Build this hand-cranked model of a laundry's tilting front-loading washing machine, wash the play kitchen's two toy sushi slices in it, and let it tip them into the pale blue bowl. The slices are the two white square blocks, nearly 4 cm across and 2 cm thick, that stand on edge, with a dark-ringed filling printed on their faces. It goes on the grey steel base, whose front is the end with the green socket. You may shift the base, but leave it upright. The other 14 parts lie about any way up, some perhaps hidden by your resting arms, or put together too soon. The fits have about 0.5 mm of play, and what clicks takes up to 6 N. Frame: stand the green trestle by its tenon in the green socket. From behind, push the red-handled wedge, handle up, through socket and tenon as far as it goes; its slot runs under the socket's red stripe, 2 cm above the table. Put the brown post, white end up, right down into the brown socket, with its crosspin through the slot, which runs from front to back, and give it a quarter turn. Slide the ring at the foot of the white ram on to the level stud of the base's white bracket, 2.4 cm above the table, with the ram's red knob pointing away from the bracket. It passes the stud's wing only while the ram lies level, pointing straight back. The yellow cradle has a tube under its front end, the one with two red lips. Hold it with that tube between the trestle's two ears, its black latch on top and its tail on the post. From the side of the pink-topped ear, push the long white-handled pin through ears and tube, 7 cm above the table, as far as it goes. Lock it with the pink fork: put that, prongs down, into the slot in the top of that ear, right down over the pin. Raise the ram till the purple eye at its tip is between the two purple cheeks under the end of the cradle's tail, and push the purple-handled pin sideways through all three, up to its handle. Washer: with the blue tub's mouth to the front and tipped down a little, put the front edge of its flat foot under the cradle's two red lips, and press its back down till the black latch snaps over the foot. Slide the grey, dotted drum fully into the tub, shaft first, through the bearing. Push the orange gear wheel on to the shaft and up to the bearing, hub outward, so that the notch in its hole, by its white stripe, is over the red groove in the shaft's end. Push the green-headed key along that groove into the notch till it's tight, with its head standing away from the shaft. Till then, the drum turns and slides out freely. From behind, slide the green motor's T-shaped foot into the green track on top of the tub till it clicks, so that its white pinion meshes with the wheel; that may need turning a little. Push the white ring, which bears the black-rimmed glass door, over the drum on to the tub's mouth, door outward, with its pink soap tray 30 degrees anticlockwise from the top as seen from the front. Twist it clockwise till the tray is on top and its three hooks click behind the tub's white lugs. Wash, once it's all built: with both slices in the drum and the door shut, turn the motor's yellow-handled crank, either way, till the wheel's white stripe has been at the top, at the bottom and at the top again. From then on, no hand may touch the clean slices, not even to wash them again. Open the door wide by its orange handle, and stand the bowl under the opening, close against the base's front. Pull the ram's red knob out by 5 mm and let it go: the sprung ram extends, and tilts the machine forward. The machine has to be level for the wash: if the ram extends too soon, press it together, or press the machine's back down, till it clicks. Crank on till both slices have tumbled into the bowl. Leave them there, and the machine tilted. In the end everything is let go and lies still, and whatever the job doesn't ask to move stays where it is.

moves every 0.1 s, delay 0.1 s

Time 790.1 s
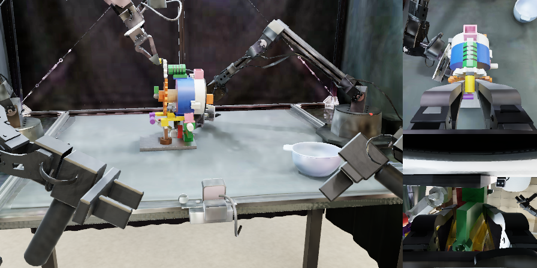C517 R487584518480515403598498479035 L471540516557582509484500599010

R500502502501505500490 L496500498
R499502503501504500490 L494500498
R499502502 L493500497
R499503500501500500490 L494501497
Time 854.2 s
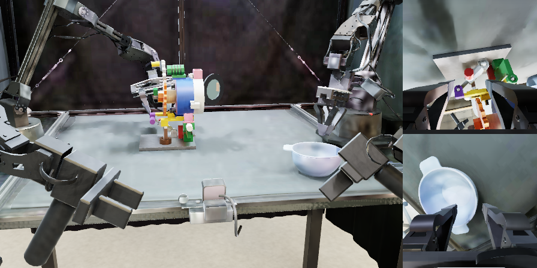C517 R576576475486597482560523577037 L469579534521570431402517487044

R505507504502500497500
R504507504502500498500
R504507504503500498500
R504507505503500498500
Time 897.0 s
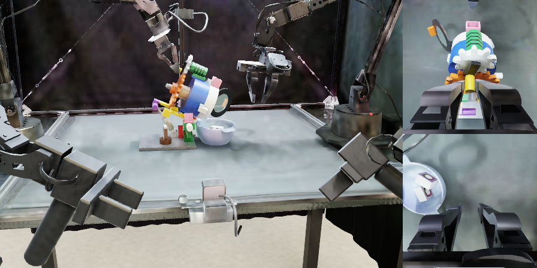C517 R541566525488599497598512515023 L484547518548588505487501599010

L507491481
L508492485500501499491
L509488489
L510483492
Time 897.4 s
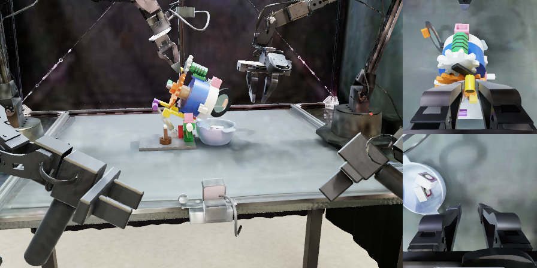C517 R541566525488599497598512515023 L486545514549587505487501599010

L511481500
L510481505
L509483511
L508483516
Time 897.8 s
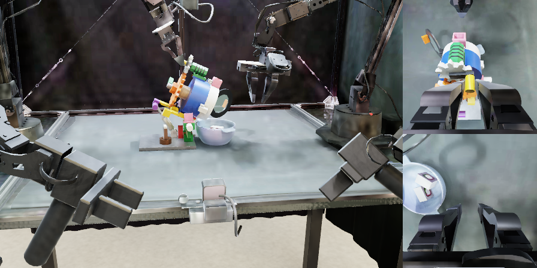C517 R541566525488599497598512515023 L488540514548587504488502599010

L506487520
L504490522
L501496522
L499501520
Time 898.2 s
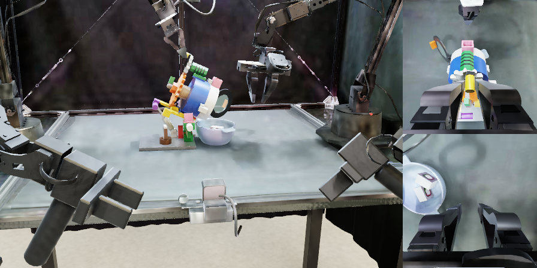C517 R541566525488599497598512515023 L489536519549587504489502599010

L497502514
L496502509
L495507504
L494511502
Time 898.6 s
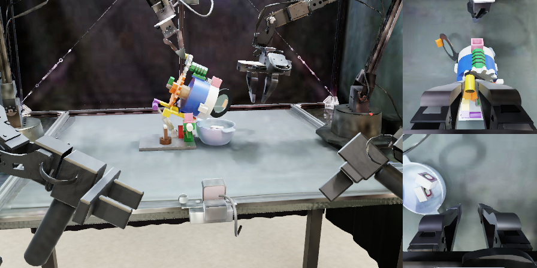C517 R541566525488599497598512515023 L488538524549587504488502599010

L493512496
L493512491
L495511485
L496511481
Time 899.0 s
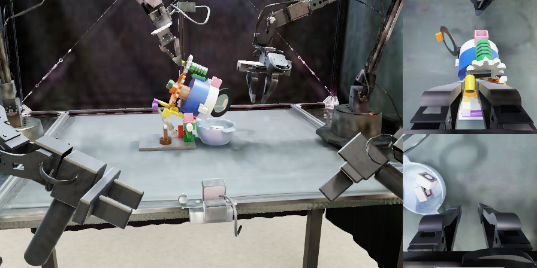C517 R541566525488599497598512515023 L485543524549587505487502599010

L498509476
L499506474
L502500474
L503496475
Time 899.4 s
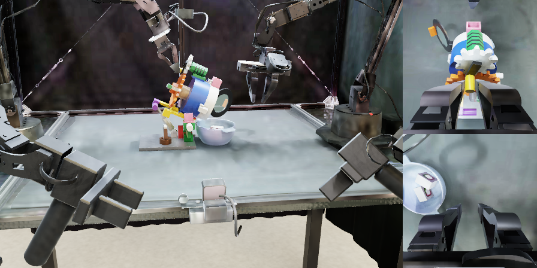C517 R541566525488599497598512515023 L484547519548587505487501599010

L506493480
L507493484
L509489488
L510485491
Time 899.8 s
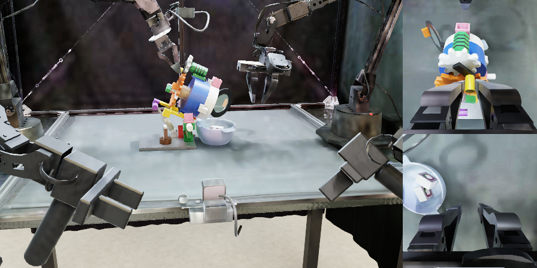C517 R541566525488599497598512515023 L485545514548587505487501599010

L511482497
L510482503
L509482508
L508483514
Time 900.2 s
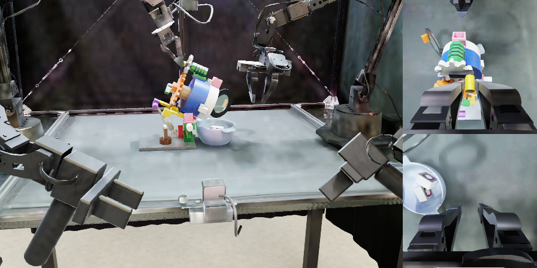C517 R541566525488599497598512515023 L488541513548587504488502599010

L507486519
L505489520
L503493516
L501497515
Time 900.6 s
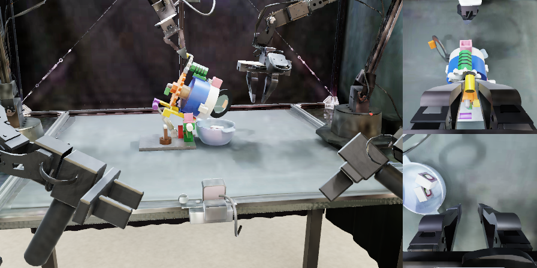C517 R541566525488599497598512515023 L489536518549587504489502599010

L501499512
L502498509
L502497506
L500498503
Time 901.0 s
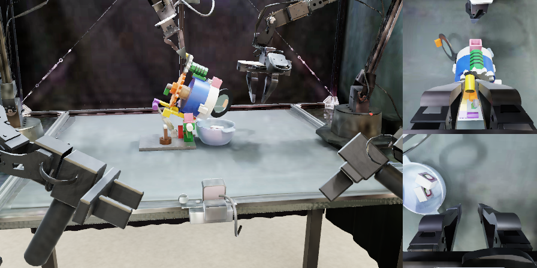C517 R541566525488599497598512515023 L488537522548587504488502599010

L498498502
L498500501
L498501500
L499501499
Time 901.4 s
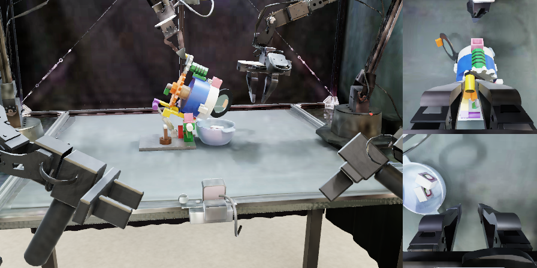C517 R541566525488599497598512515023 L488538523548587504488502599010

L500500499
hold
hold
L500498499
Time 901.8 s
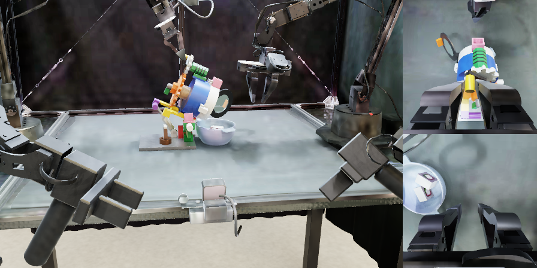C517 R541566525488599497598512515023 L488538524549587504488502599010

L500498498
L500498499
L500498499
hold
L500498498
L500498499
hold
hold
L500498498
L500498499
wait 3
L500498499
L499498499500500499525
L499498498500500500525
L494489499500500500519
L490480498
L484472499
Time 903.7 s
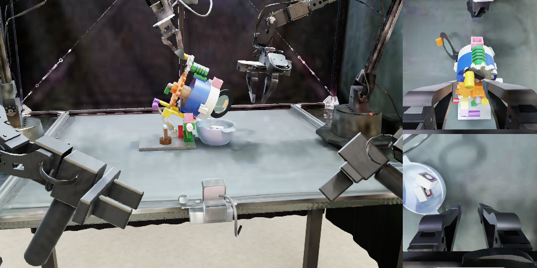C517 R541566525488599497598512515023 L487536523548587504488502599034

L481470499
L478471500
L478472499
L486482499
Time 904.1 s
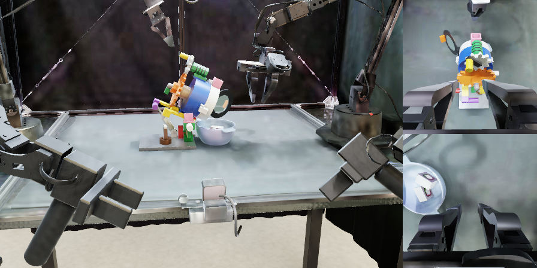C517 R541566525488599497598512515023 L479527522548587504488502599034

L495492500
L501498500
L502500500
L502500500
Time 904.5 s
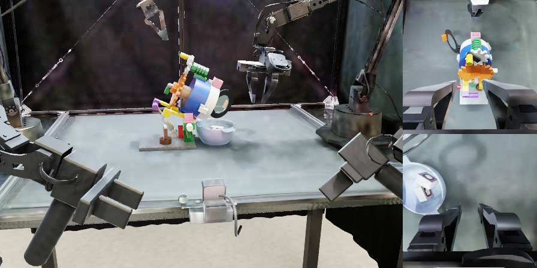C517 R541566525488599497598512515023 L476524522549587505488502599034

L502500500
L502500500
L502500500
L502499500
L502499501
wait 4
L501502500
hold
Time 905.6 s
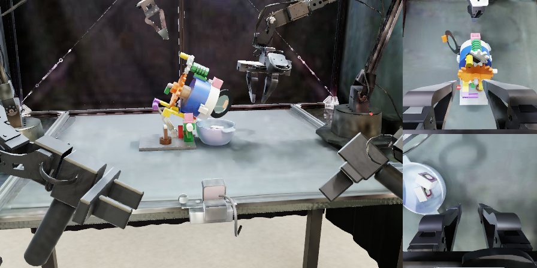C517 R541566525488599497598512515023 L477524522549587505488502599034

hold
hold
hold
hold
